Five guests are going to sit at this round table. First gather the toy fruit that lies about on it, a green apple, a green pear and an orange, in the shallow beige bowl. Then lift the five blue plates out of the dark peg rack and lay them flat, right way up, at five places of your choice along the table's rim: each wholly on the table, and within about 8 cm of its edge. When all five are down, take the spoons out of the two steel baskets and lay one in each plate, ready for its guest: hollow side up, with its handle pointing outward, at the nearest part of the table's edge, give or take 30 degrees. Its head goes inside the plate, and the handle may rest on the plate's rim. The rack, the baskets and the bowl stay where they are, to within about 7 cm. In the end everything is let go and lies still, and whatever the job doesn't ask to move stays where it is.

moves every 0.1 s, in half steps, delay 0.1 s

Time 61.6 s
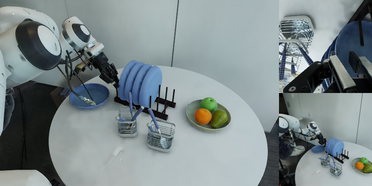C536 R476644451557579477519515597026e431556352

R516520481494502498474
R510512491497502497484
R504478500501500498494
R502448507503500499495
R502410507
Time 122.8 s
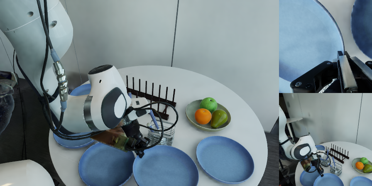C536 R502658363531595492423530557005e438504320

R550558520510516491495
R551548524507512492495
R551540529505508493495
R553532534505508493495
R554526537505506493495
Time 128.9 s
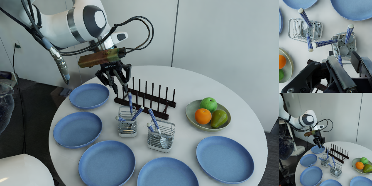C536 R483619410529595485406531513037e432503317

R500494586488486493500
R504502571490490492500
R505522553492492493500
R505536541493494495500
R505544530493494495500
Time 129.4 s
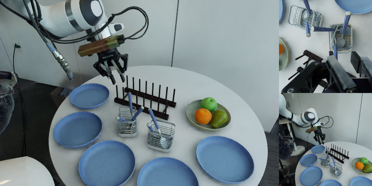C536 R480617419530594483405532505037e431507323

R507542526493496495500
R507540526495496496500
R505536526495496496500
R505536526495496496500
R505536526497498497500
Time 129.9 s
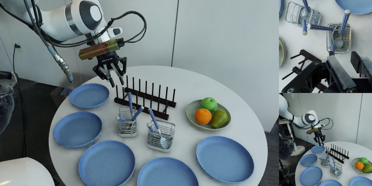C536 R479621420531593481405532500037e429510326

R508532524
R510526523
R511522521
R511520521
R511520521
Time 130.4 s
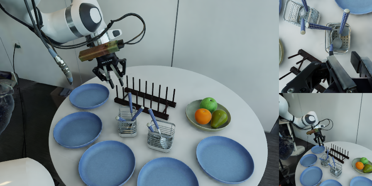C536 R479622420531593481405531499036e429511327

R511520521
R510520519
R507516514
R503508510
R500502504
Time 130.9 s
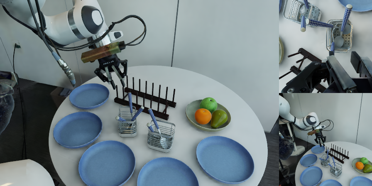C536 R480625423532593480405533498036e429513330

R497496501
R497494497
R497496497
R498496495
R498496495
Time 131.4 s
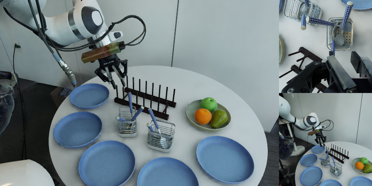C536 R480625424533592480406533499036e429514330

R498496495
R498496495
R498496495
R498496495
R498498495
R498498493
R498500495
R500502496
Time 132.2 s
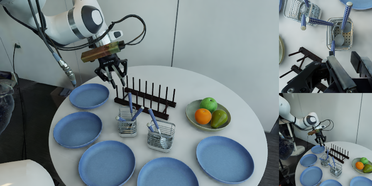C536 R480625424532593480406533500036e429514330

R500502496
R500502496
hold
hold
hold
hold
